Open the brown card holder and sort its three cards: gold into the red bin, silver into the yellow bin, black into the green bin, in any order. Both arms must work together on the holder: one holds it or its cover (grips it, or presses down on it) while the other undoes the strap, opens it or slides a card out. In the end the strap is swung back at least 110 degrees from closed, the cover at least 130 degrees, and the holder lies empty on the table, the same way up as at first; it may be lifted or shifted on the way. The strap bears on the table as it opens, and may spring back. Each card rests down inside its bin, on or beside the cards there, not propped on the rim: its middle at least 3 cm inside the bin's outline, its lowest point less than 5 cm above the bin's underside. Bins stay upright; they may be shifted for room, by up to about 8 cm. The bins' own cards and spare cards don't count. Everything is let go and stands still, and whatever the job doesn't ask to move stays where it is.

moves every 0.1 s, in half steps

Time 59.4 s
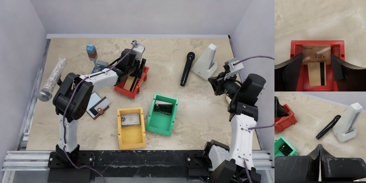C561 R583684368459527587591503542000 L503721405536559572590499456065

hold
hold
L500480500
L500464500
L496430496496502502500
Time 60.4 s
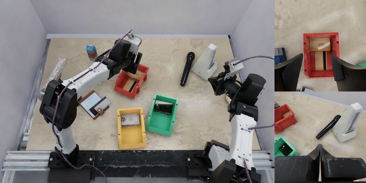C561 R583684368459527587591503542000 L494703397536566566588501452065

L363528357454530532500
L367538353452532532500
L387550362452534530500
L402562375454534528500
L431598400454536528500
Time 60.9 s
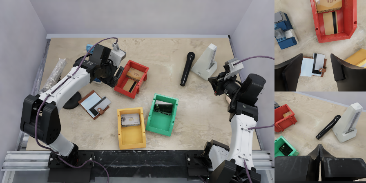C561 R583684368459527587591503542000 L472707376530584545581503441065

L450628421453536526500
L471630446459530522500
L482626463463526518500
L489586473473518511500
L495546482486514503500
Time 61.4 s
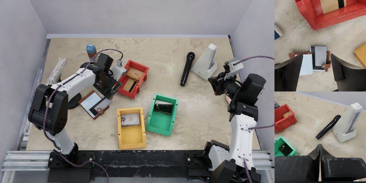C561 R583684368459527587591503542000 L466726369522595524572501431065

L499520490492510498500
L499514490494508496500
L499514488492506498500
L499514486492506498500
L497512486492504498500
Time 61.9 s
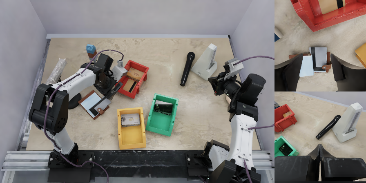C561 R583684368459527587591503542000 L467727369523594523570500429065

L497512488492502498500
L496510492
L498506494
L500504494
L498502496
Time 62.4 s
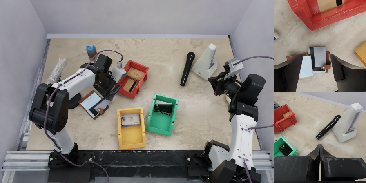C561 R583684368459527587591503542000 L466728368525595521570498429065

L498500496
hold
hold
hold
hold
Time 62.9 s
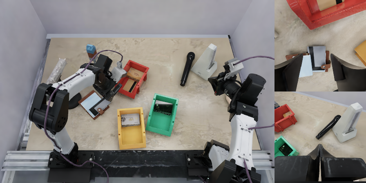C561 R583684368459527587591503542000 L466728367524595520570497429065

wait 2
L500520502496498506500
L496540502491496512500
L496550502489496513500
L496546506493494512500
L499530512502494508500
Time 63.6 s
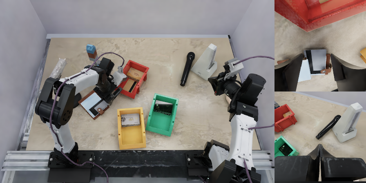C561 R583684368459527587591503542000 L465736365520597512571494429065

L503522516508496504500
L505514518510496503500
L503510512508498502500
L503506510506498502500
L504504508506498502500
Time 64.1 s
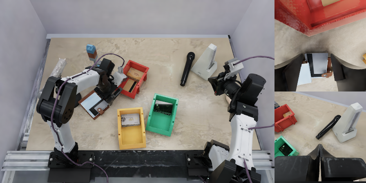C561 R583684368459527587591503542000 L465738367519597513571495430065

L504504508506498502500
L504504508506498502500
L502504506
L502504504
hold
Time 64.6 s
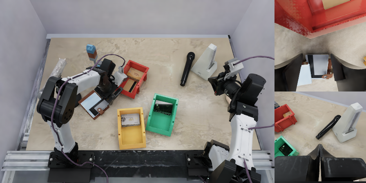C561 R583684368459527587591503542000 L465738368518597515572498431065

hold
hold
hold
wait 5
L498502498498500500494
L498502498498500500494
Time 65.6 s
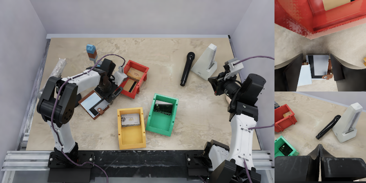C561 R583684368459527587591503542000 L465738368518597516572498431062

L498502498498500500488
L498502496498500500488
L498502496498500502488
L498502496498500502488
L498502496498502502494
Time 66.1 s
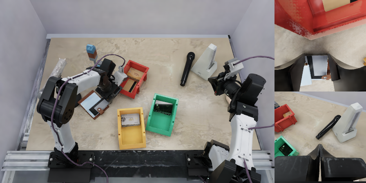C561 R583684368459527587591503542000 L466738368518597516572498431053

L498502496498500502494
L502502500498500502494
L508502506498500502504
L517500517
L527498525
L536496534
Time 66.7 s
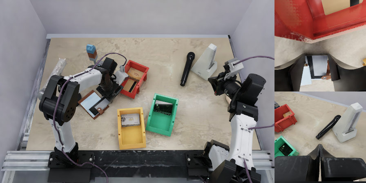C561 R583684368459527587591503542000 L467738369516598515572498431053

L538494534
L535474526
L531454516
L528420505506496494500
L524384499512490493500
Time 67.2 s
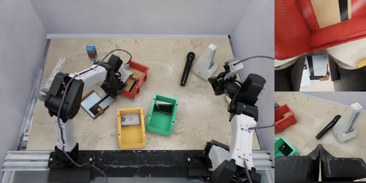C561 R583684368459527587591503542000 L471737372516598513572498430053

L531348484527476485500
L538314472541464480500
L546300458551454475500
L543314444549450475500
L544364426545444474500
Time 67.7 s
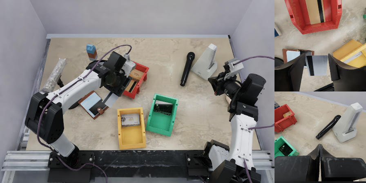C561 R583684368459527587591503542000 L482708364524589539582503443053

L544402416543440476500
L551448403543438474500
L561468405550434471500
L554478431550438469500
L542478456548440468500
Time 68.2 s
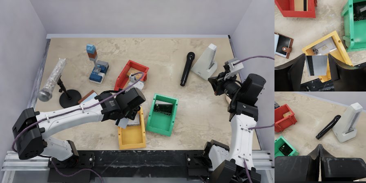C561 R583684368459527587591503542000 L495707339518578560592507463053

L520464497540450472500
L505458522529460475500
L496462530521472483500
L497466526517482487500
L497470522515486491500
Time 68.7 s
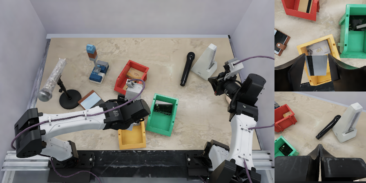C561 R583684368459527587591503542000 L497706338514570570597502478053

L497472520512490493500
L497474516510492493500
L499478512506496494500
L500480508504498494500
L500484504
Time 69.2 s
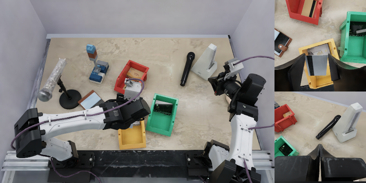C561 R583684368459527587591503542000 L496704340512567573598502482053

L502484502
L502490500
L504494500
L504498500
L504498500
hold
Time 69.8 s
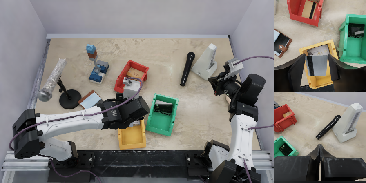C561 R583684368459527587591503542000 L496703340513566574598500482053

hold
hold
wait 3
L504532498500500502500
L506564498502498500500
L506592498
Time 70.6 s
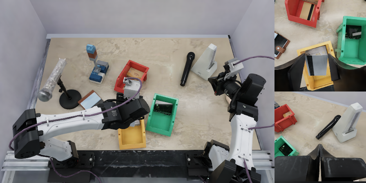C561 R583684368459527587591503542000 L498703340515565575598498482053

L500616494502496506500
L502600496502496504500
L504576500
L504544500
L500528498
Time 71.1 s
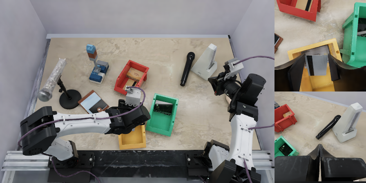C561 R583684368459527587591503542000 L498718341513565575599499483053

L496520496
L490522493
L488526493500498506500
L486526491500498508500
L488524491500498508500
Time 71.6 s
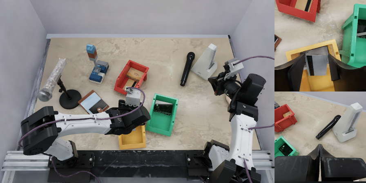C561 R583684368459527587591503542000 L498720341513564575599499484053

L492516494
L494506498
L496502500
hold
hold
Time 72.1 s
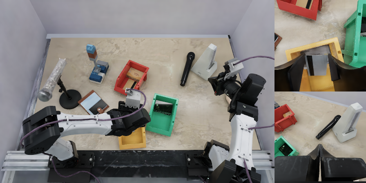C561 R583684368459527587591503542000 L498721340512564576599500485053

L498500500500500500514
L498500498500502500512
L498500500500502500509
hold
L502496500
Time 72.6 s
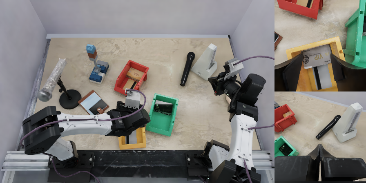C561 R583684368459527587591503542000 L497722340511565576599501485064

L504496500
L504478500
L502462500
L496428502494506502500
L492394504488510505500
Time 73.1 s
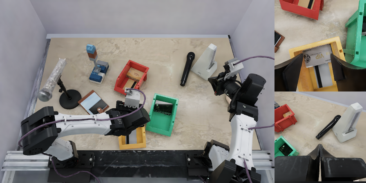C561 R583684368459527587591503542000 L497718340511565575599501484064

L445406509473522511500
L391440512461532518500
L339488508450542529500
L330512497444552533500
L341528484438562535500
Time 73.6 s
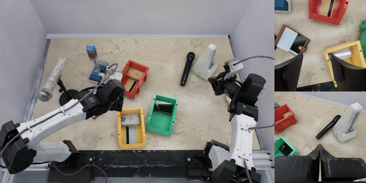C561 R583684368459527587591503542000 L473704349511578562597505477064

L351532480434568531500
L373540477435570525500
L395538481439572517500
L437568485441572513500
L463594484441568511500
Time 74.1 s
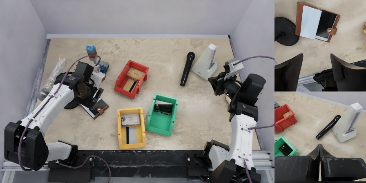C561 R583684368459527587591503542000 L445714349505596526586509450064

L491598485452558505500
L505592486462546502500
L511556491478530495500
L512528495488518491500
L516508497495510490500
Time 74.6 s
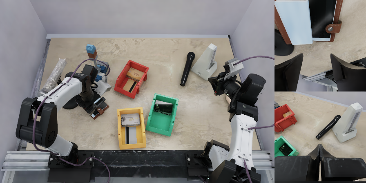C561 R583684368459527587591503542000 L443727347502600506573503432064

L516504497495506490500
L516504493495504490500
L514504493495504490500
L514504493495504490500
L510504493494502492500
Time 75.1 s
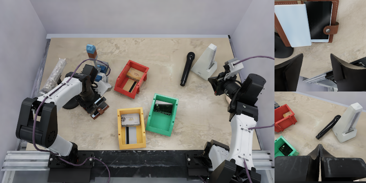C561 R583684368459527587591503542000 L444727347506600506571500430064

L506502494496500496500
L502502496
hold
hold
L496500498
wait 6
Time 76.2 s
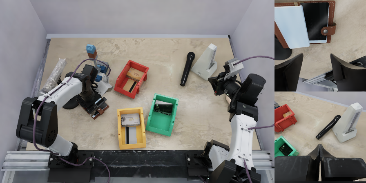C561 R583684368459527587591503542000 L445728347507600505571498429064

L492508496494498506460
L486518495487494511460
L484526495483494517460
L484526497485496519474
L490520505495496514479
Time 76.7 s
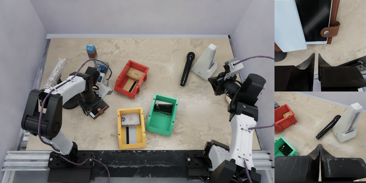C561 R583684368459527587591503542000 L443733344501600494572495431003

L493514512501498510494
L497508514506498506500
L499512512506500504500
L501514512506500504500
L501518512506500502500
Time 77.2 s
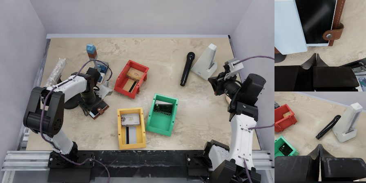C561 R583684368459527587591503542000 L442735345500600493573495432000

L505520512
L507518516
L509512516
L507508514506500502500
L507502514506502502500
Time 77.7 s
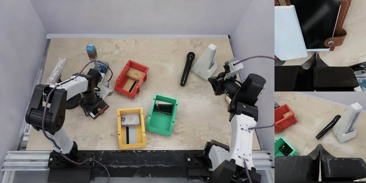C561 R583684368459527587591503542000 L443738345500600492573495432000

L505500512506502502500
L505500510506502502500
L505498510506502502500
L505498510
L502498508
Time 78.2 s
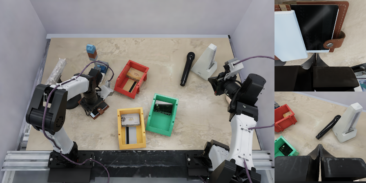C561 R583684368459527587591503542000 L444738346499600494573497431000

L500498506
L500498506
hold
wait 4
L506500508502500498500
L511502513504500496500
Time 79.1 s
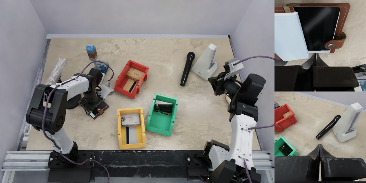C561 R583684368459527587591503542000 L444738347499600496573498431000

L515504515504500494500
L519504517506500494500
L519502519506500492500
L521500519506500492500
L523500521507500490500
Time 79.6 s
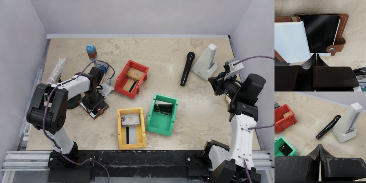C561 R583684368459527587591503542000 L445738350500600499573499431000

L527502521507500490500
L529502522507500490500
L531502522505500488500
L527498519505500490500
L525494517503500490500
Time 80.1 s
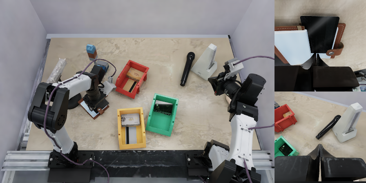C561 R583684368459527587591503542000 L448737353501600502573500432000

L523480513505500488500
L520468509505500488500
L522448507511500483500
L526430509515500477500
L522436507515500479500
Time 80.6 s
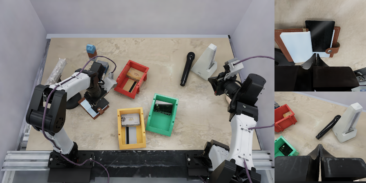C561 R583684368459527587591503542000 L450732356507599508573500432000

L518454505511500483500
L512480497503502490500
L507492490496502492500
L507492490498502494500
L506492492498500494500
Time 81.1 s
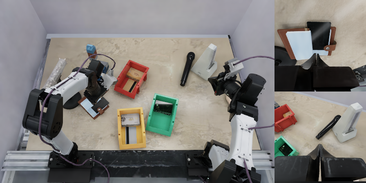C561 R583684368459527587591503542000 L452729356511599511573500431000

L504492494
L502492496
L502494498
L500496500
hold
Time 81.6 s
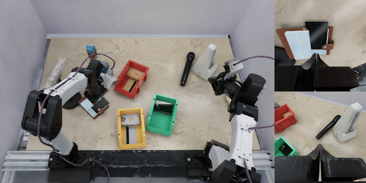C561 R583684368459527587591503542000 L453727356513599511572498431000

hold
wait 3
R472502491502496496500 L504502506500500500540
R445502483504490492500 L509502511500500498540
R423504474505486488500 L519502521502500498540
R415510470505486488500 L528502532504500496526
